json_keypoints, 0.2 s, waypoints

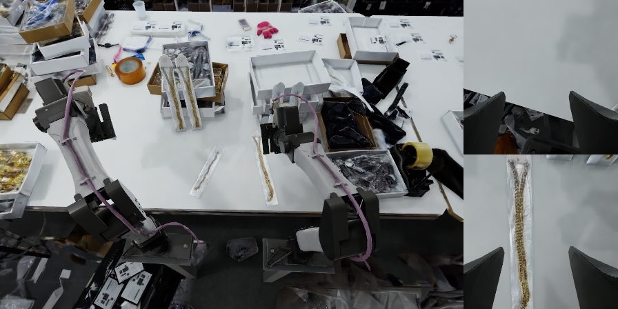R 337 -147 128, 64 13 -75, 20 -98 0, 70. L 261 406 239, 51 19 -84, 37 -93 2, 70. Camera -153 -22 878, 51 3 -86, 5 -100 0
{"right": {"points": [260.0, -162.4, 218.5, 328.4, -102.8, 128.0, 346.3, -190.7, 128.1]}, "left": {"points": [199.2, 383.0, 339.3, 277.0, 364.0, 239.4, 244.1, 447.2, 238.1]}}

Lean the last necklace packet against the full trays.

{"right": {"points": [257.3, -151.1, 240.9, 326.5, -92.4, 150.3, 342.8, -181.1, 150.2]}, "left": {"points": [191.8, 400.0, 360.3, 269.6, 379.9, 260.5, 239.6, 464.3, 260.4]}}
